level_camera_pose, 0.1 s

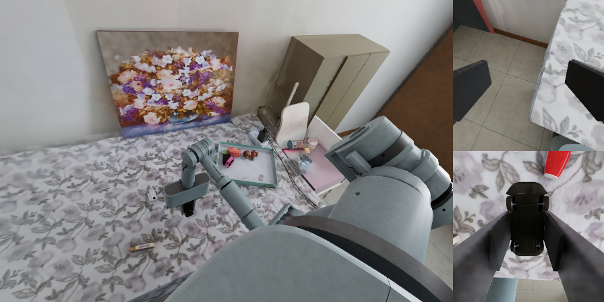R -37 789 395, -1 100 -1, 87 1 49, 35. L -609 753 -37, -50 73 47, 68 0 73, 88. Base. Head -48 52. Camera 862, 11 74 67, 99 -15 0
R491697349499600499587501549035 L348688241450573547568500573088 B500500500 E500500

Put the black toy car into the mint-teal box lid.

R500694355499600500590501544030 L348688241450573547568500573087
